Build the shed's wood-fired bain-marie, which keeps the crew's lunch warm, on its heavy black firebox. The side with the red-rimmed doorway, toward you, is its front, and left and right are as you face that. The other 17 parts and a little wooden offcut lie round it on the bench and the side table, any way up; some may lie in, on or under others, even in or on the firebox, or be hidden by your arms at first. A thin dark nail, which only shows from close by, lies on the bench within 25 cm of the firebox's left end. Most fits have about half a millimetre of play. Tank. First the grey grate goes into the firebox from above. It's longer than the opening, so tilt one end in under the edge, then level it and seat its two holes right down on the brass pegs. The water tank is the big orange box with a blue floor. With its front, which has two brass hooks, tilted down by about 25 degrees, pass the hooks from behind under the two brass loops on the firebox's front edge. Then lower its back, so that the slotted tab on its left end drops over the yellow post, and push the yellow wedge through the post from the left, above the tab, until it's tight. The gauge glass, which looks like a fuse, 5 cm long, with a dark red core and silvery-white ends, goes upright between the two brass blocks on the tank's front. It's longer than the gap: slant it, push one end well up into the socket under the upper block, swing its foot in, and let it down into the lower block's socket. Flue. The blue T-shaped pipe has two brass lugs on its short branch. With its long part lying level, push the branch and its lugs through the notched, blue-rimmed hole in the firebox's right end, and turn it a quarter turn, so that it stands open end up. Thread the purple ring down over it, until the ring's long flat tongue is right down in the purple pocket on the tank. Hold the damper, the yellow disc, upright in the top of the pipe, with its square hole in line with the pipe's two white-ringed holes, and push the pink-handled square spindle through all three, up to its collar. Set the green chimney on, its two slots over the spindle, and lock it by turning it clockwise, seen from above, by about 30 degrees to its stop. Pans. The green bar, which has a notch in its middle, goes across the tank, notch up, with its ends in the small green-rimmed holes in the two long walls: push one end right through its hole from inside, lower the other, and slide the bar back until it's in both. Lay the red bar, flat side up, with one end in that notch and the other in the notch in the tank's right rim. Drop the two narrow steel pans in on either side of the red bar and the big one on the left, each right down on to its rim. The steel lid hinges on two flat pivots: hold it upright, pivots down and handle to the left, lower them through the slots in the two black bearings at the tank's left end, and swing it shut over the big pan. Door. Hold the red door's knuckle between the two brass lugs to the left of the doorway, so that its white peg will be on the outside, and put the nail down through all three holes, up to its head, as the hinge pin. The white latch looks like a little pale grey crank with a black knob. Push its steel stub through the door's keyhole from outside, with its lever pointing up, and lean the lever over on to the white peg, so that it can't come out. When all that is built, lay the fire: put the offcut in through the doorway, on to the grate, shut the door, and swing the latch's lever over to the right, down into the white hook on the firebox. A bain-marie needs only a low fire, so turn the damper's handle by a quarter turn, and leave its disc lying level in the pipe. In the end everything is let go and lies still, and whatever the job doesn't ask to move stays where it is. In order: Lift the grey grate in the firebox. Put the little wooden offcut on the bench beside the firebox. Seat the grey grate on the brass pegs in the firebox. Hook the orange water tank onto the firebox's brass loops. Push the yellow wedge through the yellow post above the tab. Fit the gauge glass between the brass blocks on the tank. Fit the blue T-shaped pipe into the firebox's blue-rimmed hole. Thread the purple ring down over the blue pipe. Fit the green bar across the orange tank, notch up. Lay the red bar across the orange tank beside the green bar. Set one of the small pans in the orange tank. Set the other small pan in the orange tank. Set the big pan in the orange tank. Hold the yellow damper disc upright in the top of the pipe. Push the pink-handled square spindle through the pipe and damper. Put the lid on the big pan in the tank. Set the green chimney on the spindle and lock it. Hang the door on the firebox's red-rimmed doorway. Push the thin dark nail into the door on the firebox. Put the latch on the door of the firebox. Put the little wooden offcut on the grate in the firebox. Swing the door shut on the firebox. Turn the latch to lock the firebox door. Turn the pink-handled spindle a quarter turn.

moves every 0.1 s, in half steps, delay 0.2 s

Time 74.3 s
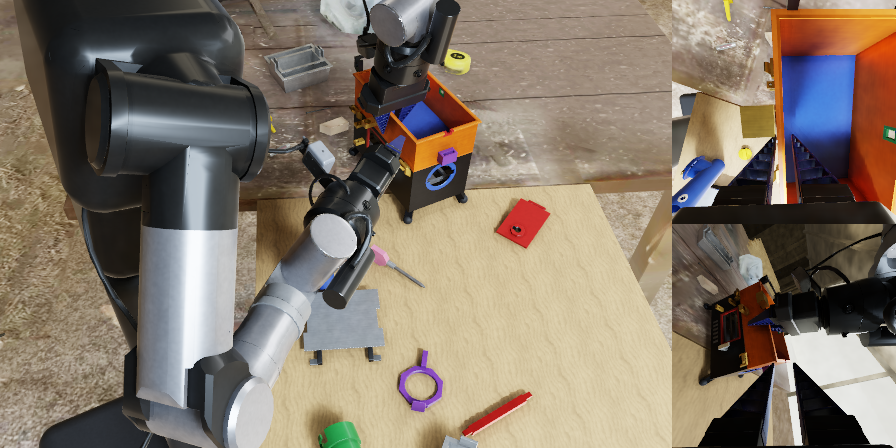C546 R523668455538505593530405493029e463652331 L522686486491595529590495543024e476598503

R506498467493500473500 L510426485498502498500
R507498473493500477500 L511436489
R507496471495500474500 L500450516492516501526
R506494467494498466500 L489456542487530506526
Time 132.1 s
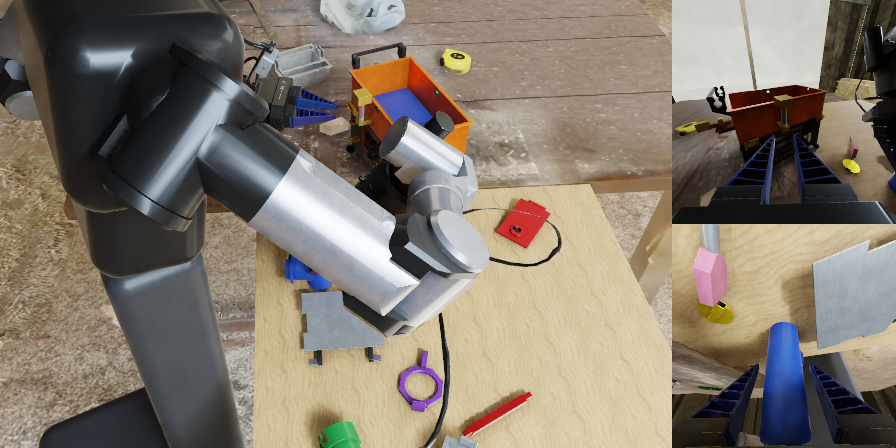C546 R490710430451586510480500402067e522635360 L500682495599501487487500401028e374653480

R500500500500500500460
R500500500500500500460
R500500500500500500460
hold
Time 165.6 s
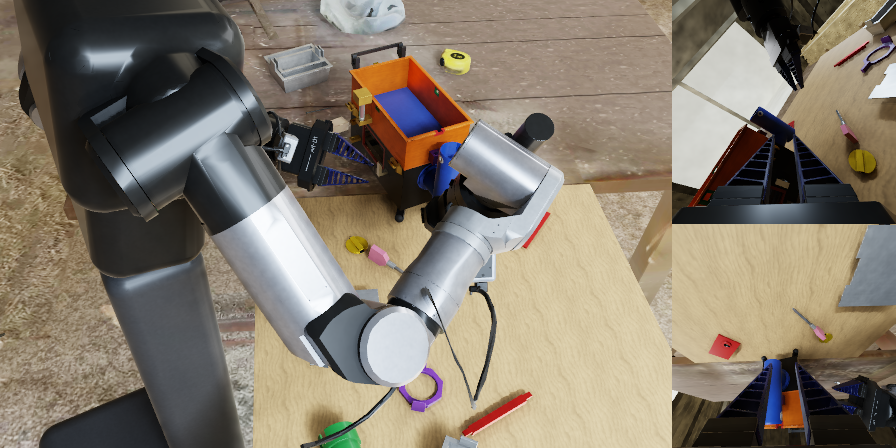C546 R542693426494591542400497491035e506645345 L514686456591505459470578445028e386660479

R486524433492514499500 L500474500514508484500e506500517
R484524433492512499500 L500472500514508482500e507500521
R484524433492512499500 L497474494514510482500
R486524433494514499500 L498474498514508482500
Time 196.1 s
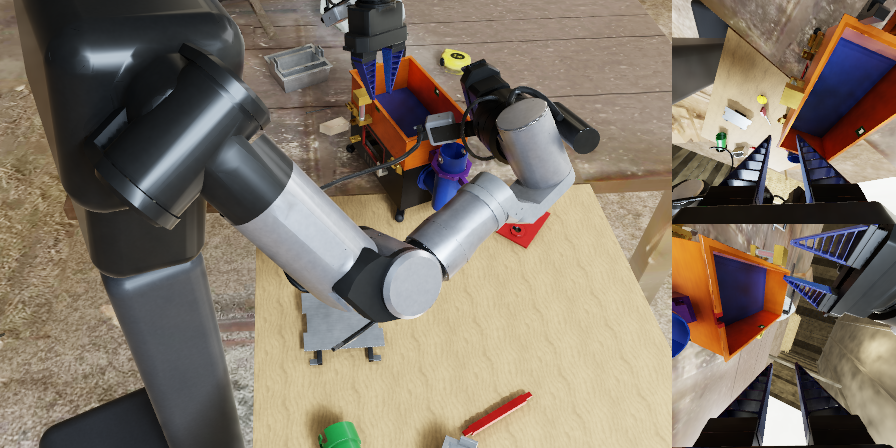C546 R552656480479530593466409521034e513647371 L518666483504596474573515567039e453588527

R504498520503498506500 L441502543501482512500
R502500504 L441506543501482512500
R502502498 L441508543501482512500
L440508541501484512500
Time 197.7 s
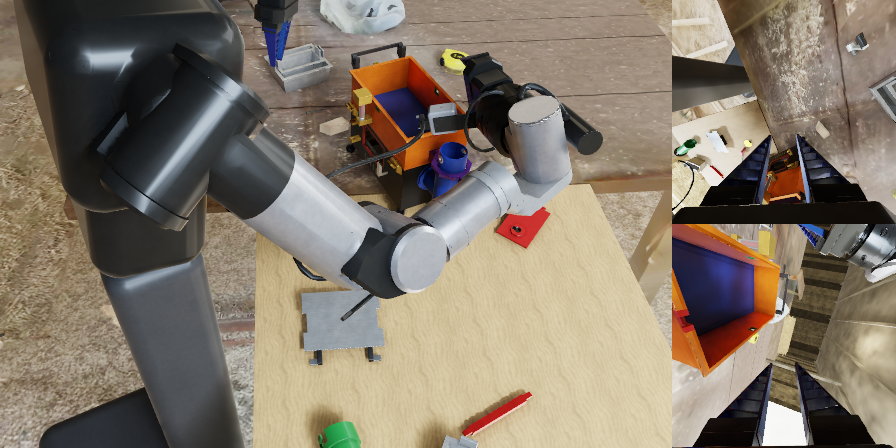C546 R552656487475524594473405517034e514645379 L469673519485596478521525594039e416581538

L441520543503482512500
L443520543503482512500
L443522543503482512500
L443522545503484512500
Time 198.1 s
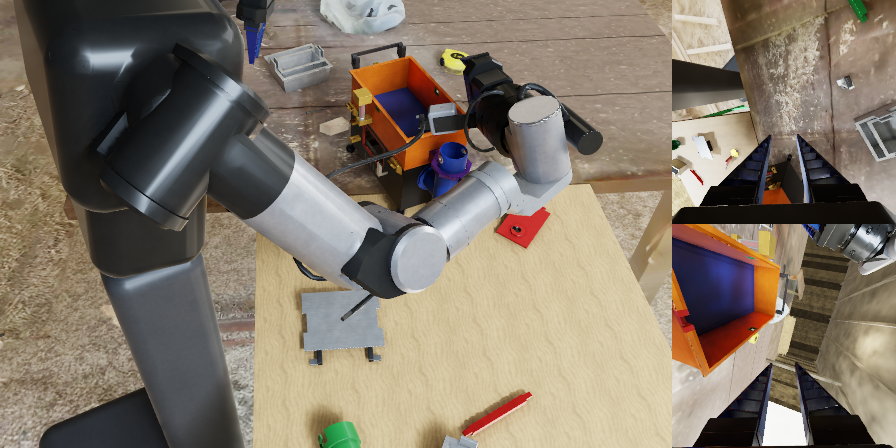C546 R552656487475524594473405517034e514645379 L457676527480595478507524597039e410581537

L441522543503484512500
L443524543503482512500
L443526543505482511500
L443526543505484511500
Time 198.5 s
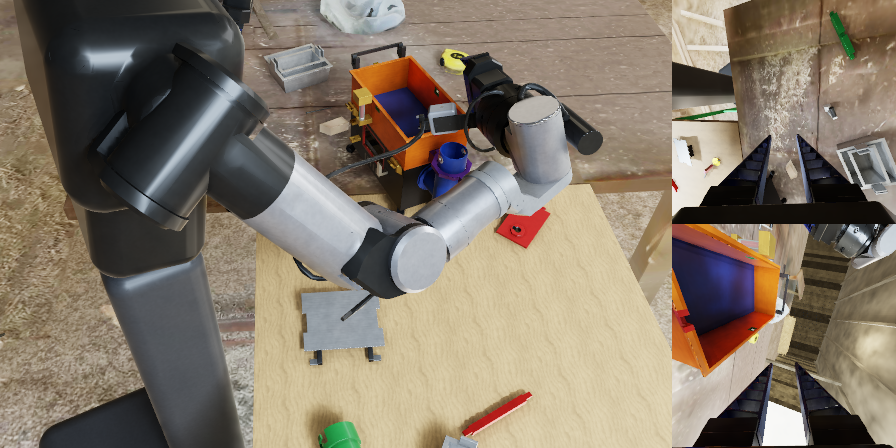C546 R552656487475524594473405517034e514645379 L448680534476594477496522597039e407581537

L442530541503484512500
L444532541503484512500
L446532539505484511500
L448534536505484511500
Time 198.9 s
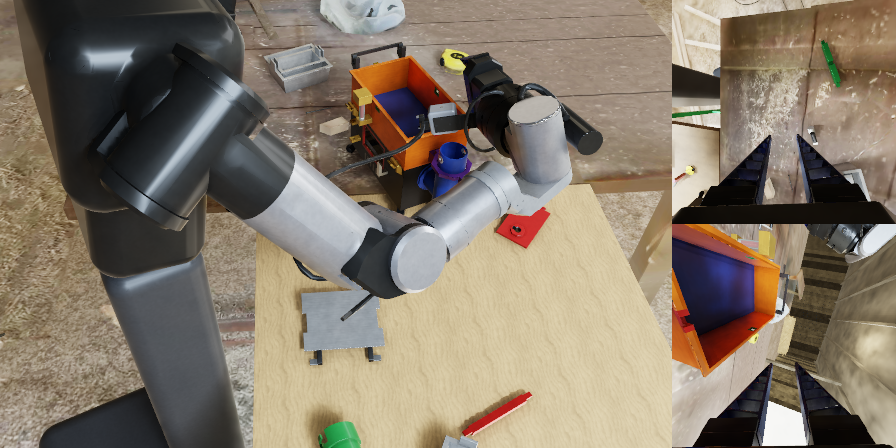C546 R552656487475524594473405517034e514645379 L435687544470593477481518597039e405583537

L446538537503484512500
L448538538503486512500
L446538539505486511500
L448540536505486511500e502536504
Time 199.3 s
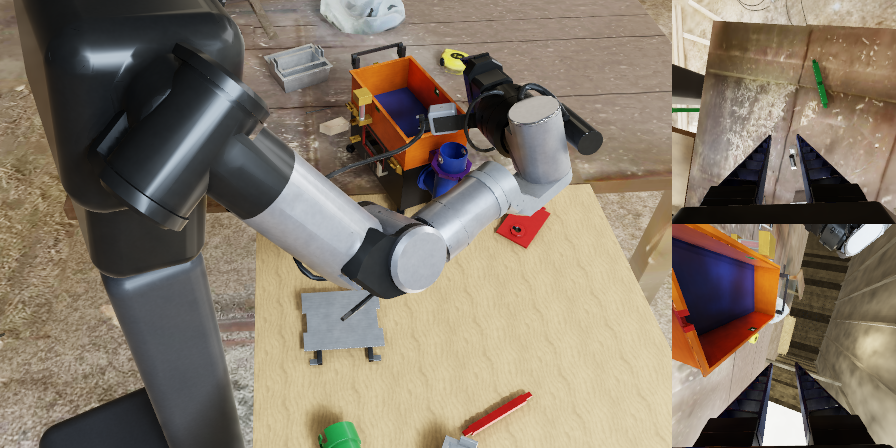C546 R552656487475524594473405517034e514645379 L424694551465591476469513594039e406586538

L448540536505486511500e502542504
L456538533505486509500
Re503498492 L461532529505488507500
Re503498492 L467526524503490506500
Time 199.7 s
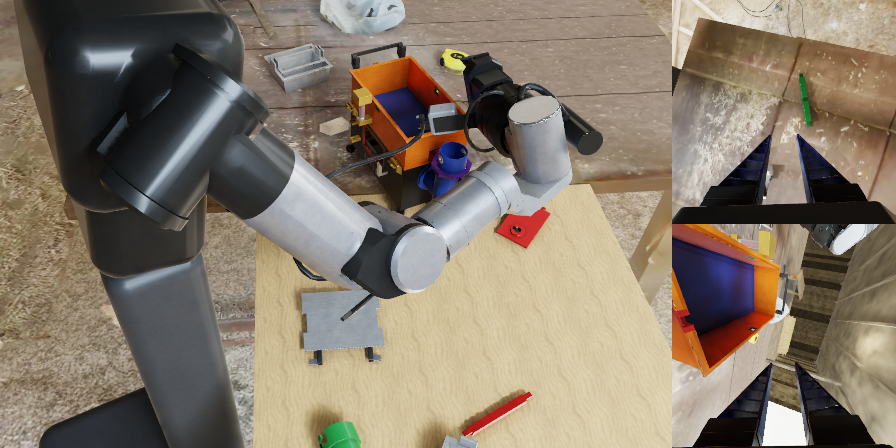C546 R552656487475524594473405517034e514645379 L414702558461589476460507591039e408593539

L468522520503492506500
L478514515502494504500
L483512512500496504500
L485510512500496504500
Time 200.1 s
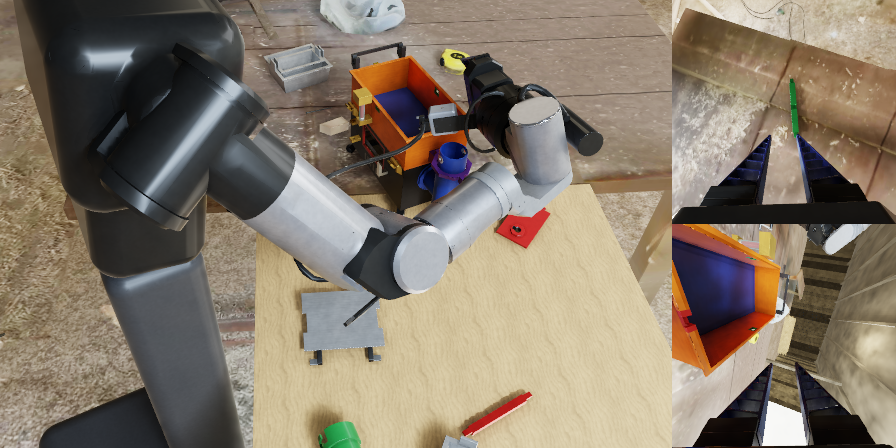C546 R552656487475524594473405517034e515645378 L408707563459588475454503589039e410599540

L485510510
L485506508502496504500
L487506506
L489506505
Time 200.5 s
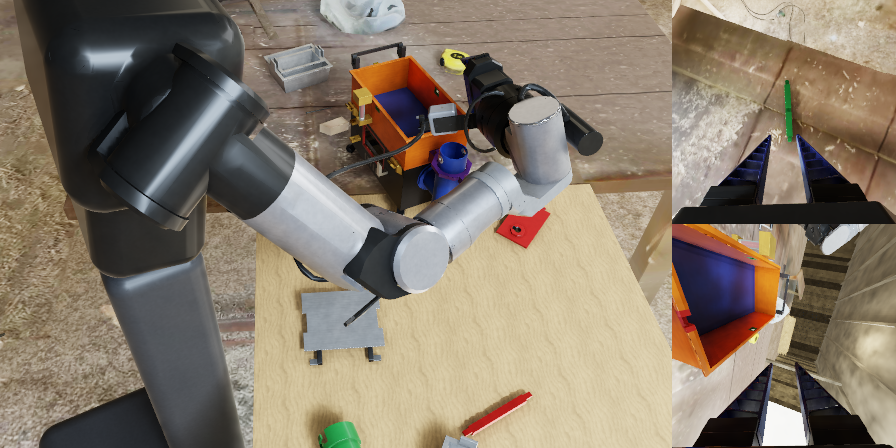C546 R552656487475524594473405517034e515645378 L406709565458587474452502587039e411602539

L489506507
L491506507500498502500
L495502505
L498500502
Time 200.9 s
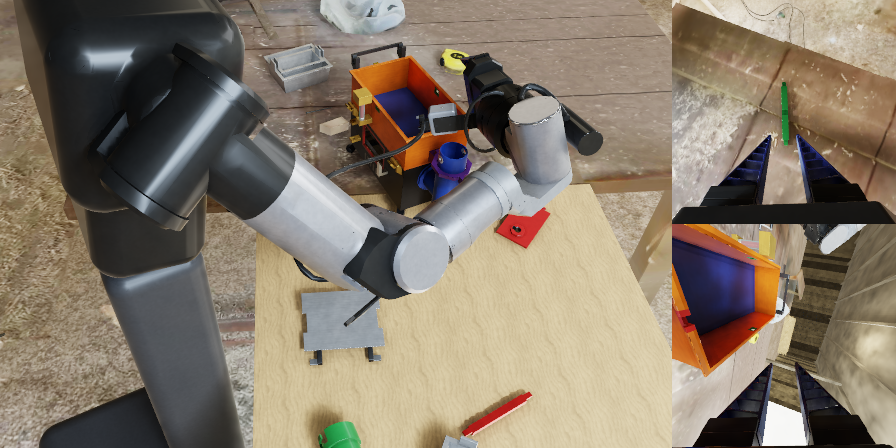C546 R552656487475524594473405517034e515645378 L404710566457587475451501587039e412603539

hold
hold
hold
hold
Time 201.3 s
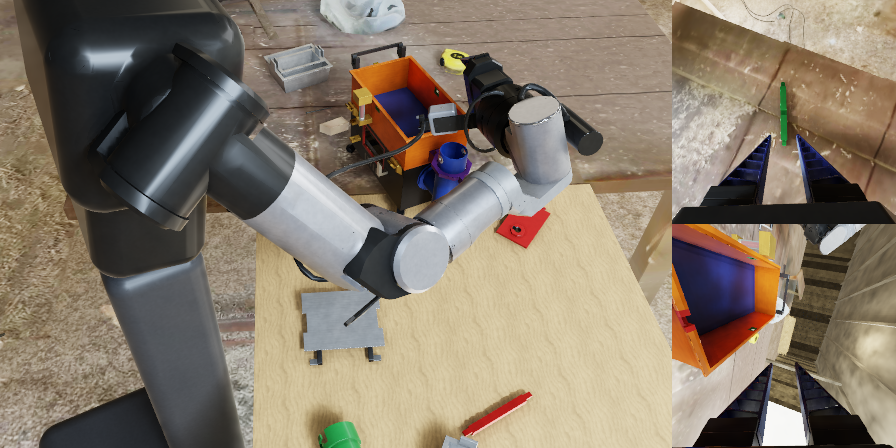C546 R552656487475524594473405517034e515645378 L404711566457586474450501587039e412604539

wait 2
L496512496
L491526491
L485532490
L485526492502502500500
L487520495
L487516495
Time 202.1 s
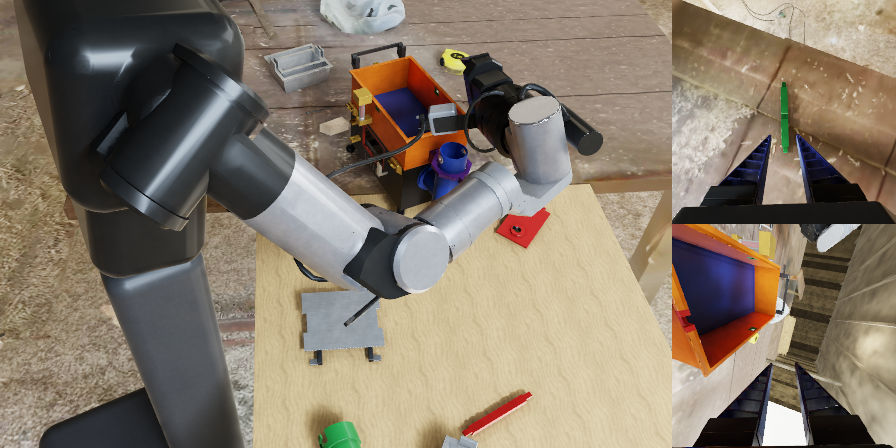C546 R552656487475524594473405517034e515645378 L402716565457587475450501587039e412607539

L492510497
L494508499
L496510498
L496510496
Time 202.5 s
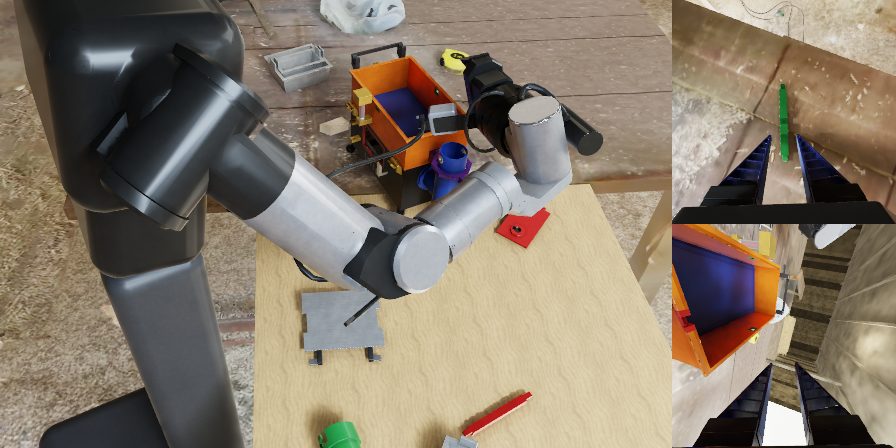C546 R552656487475524594473405517034e515645378 L401718564457587475451500587039e412608539

L496508498
L494510499
L494510499
L496506498
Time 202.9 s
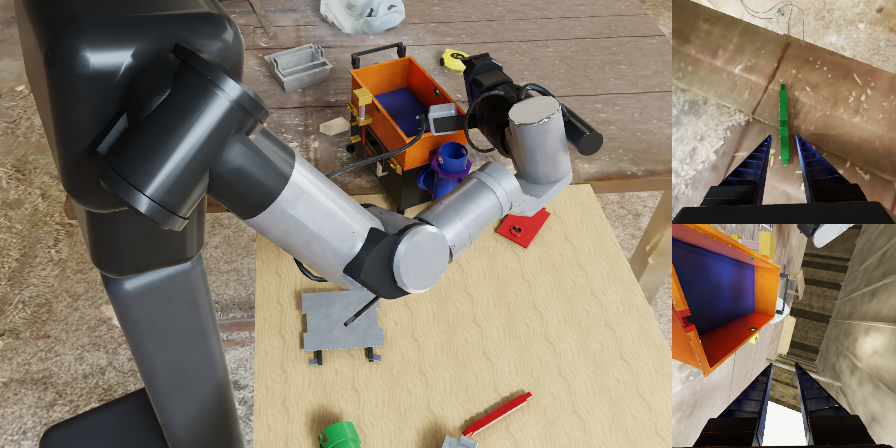C546 R552656487475524594473405517034e515645378 L400720563457587475451500587039e412609539

hold
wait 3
L498504498
L498504498
L500504498
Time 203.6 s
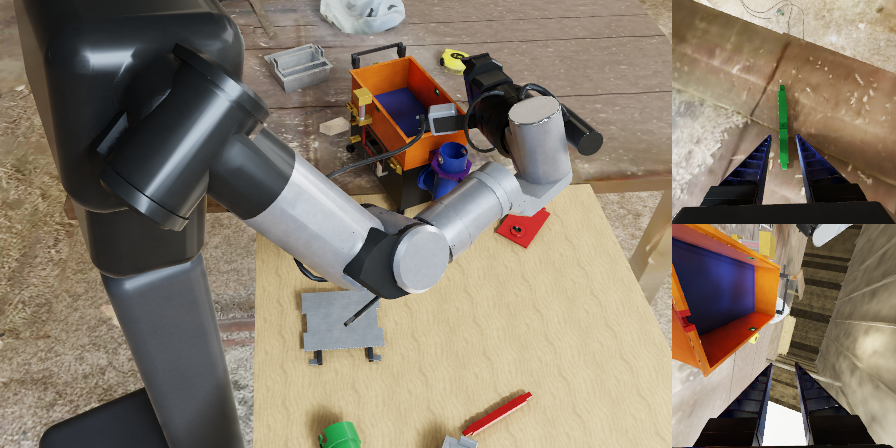C546 R552656487475524594473405517034e515645378 L399721563457587476451500587039e412610539

L500502498
L498502500
L498502500
L498502500
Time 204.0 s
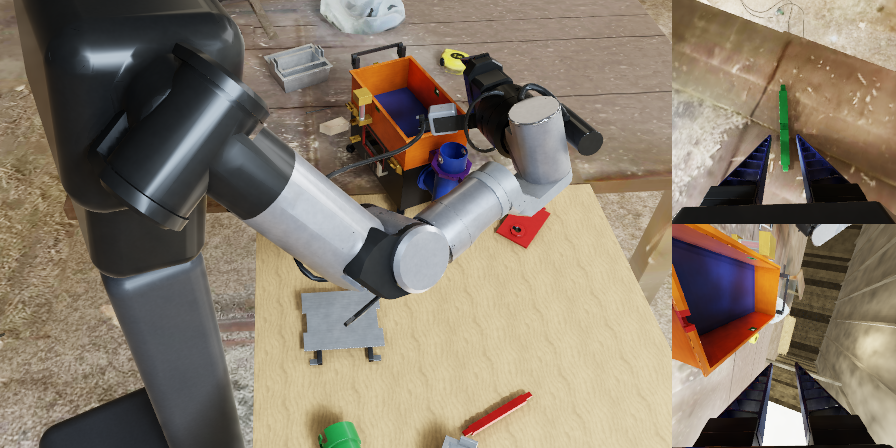C546 R552656487475524594473405517034e515645378 L399722563457587476451500587039e412610538

L498504498
L498504500
L498504498
L500500500
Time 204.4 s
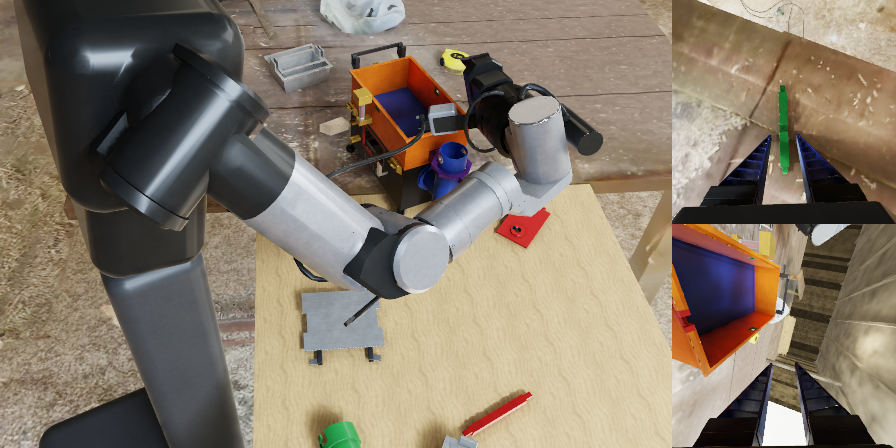C546 R552656487475524594473405517034e515645378 L399723563457587475451500587039e412611538

hold
L500498500
L500496500
hold
hold
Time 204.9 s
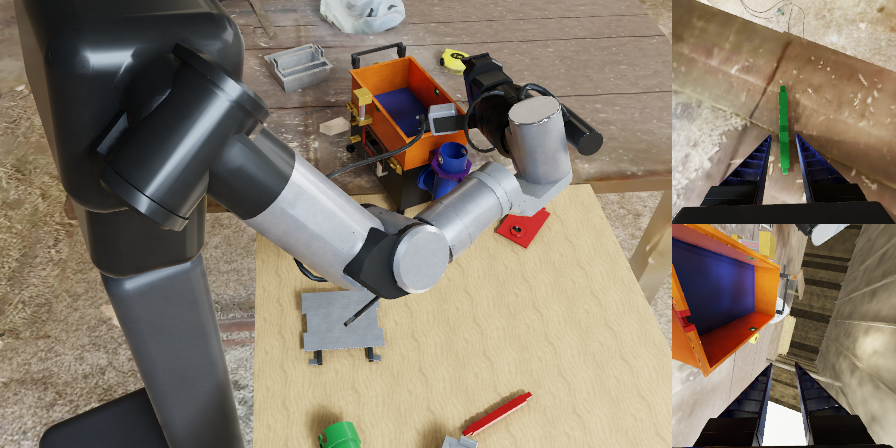C546 R552656487475524594473405517034e515645378 L398723562457587475451500587038e412611538

hold
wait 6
L500498500500500500462
L500498500500500500462
L500500500500500500477
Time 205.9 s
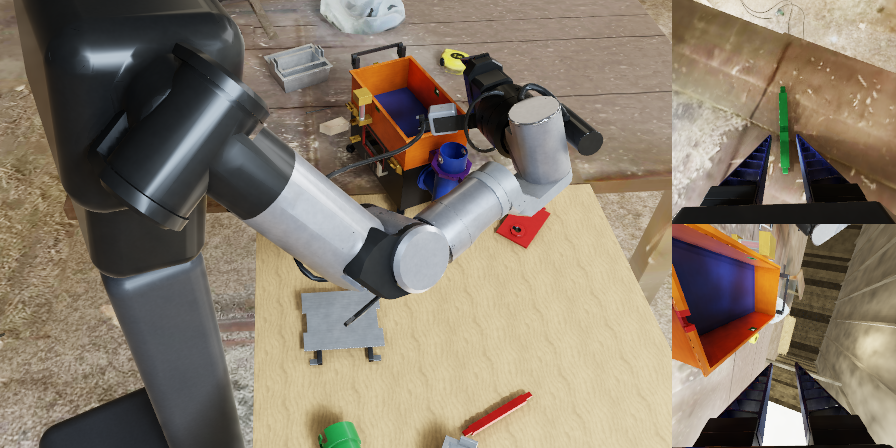C546 R552656487475524594473405517034e515645378 L398722563457587475451500587031e411610538

L500500500500500500490
L500500500500500500490
L500500500500500500490
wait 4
L502476500
L502454502
L523432505501492490490
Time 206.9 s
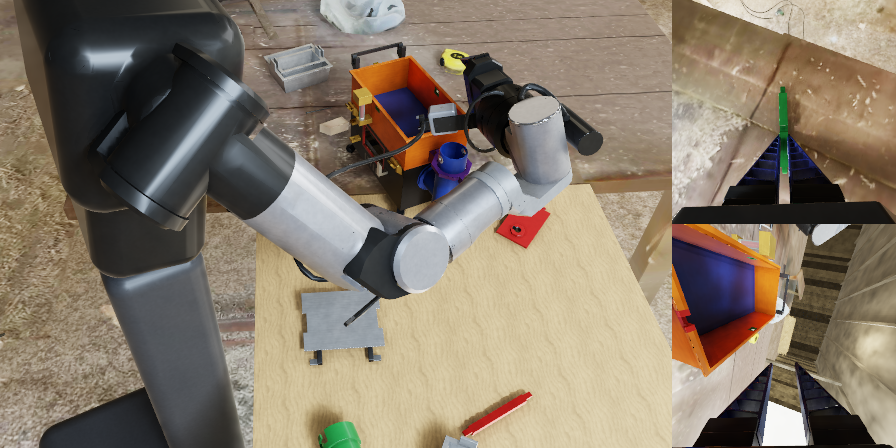C546 R552656487475524594473405517034e515645378 L398721563457587476451500587012e411608539

L543420503500486480490
L557410509501484474490
L566412510501482472490
L570412512500480470490
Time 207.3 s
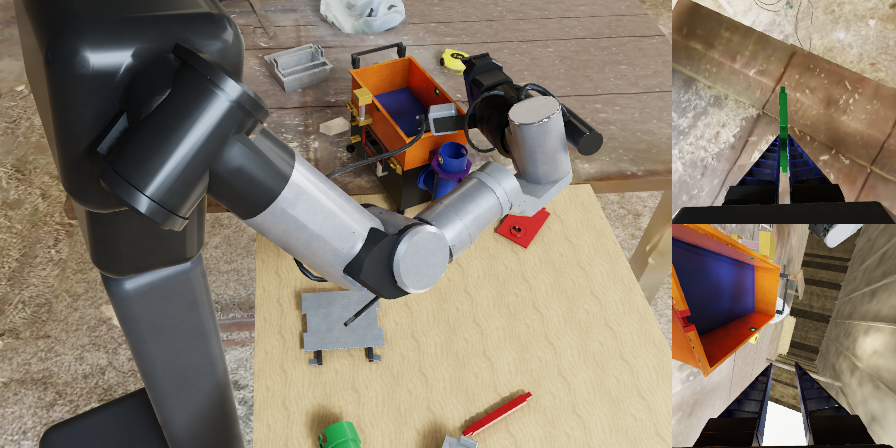C546 R552656487475524594473405517034e515645378 L403706564466590473445504583012e405596539

L570412514502480470490
L568412512502478470490
L570414510500478470490
L567420508498478470490
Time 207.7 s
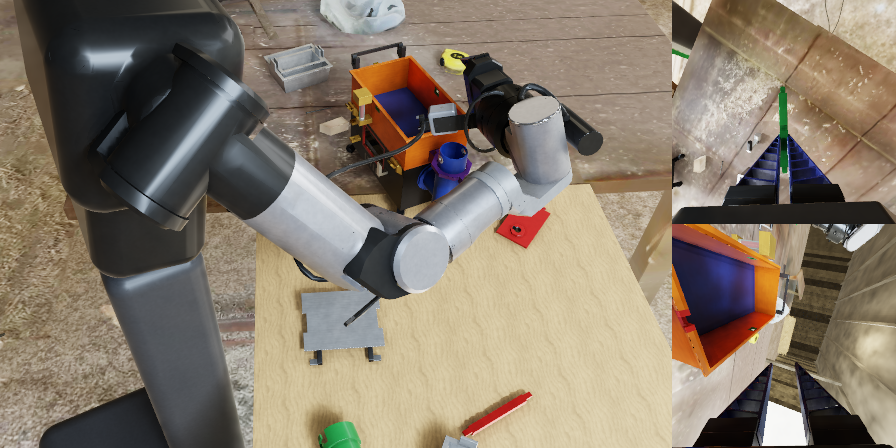C546 R552656487475524594473405517034e515645378 L417688566491595471434516574012e398584536

L567424506498476470490
L561432503497474472490
L560438499495474472490
L558444497493474475490
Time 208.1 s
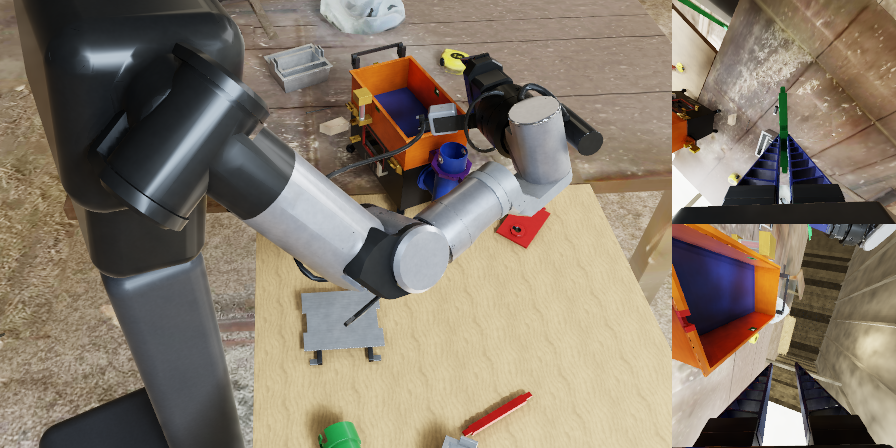C546 R552656487475524594473405517034e515645378 L429673568513595471428530563012e393578533

L556448495493472475490
L555454491493472475490
L549458488489472477490
L549462486488474479490e494474485
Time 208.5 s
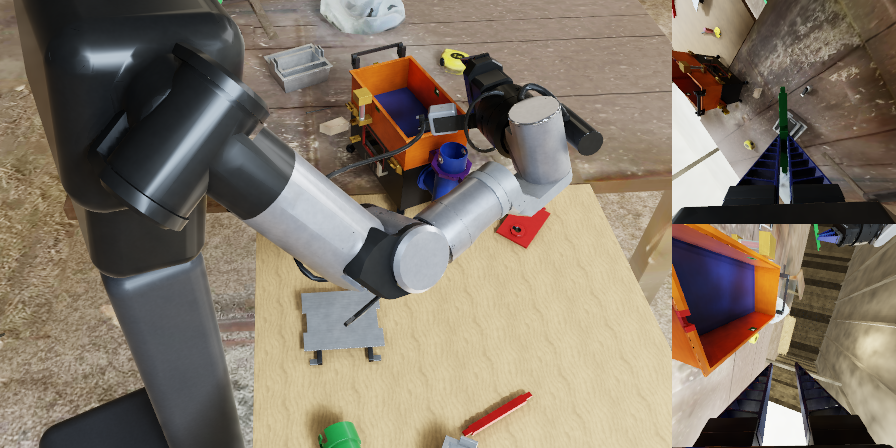C546 R552656487475524594473405517034e515645378 L441661567538588472424547545012e389574530

L551462486488472479490e494474485
L547466484486472482490
L546466482486472482490
L548468482484472484490
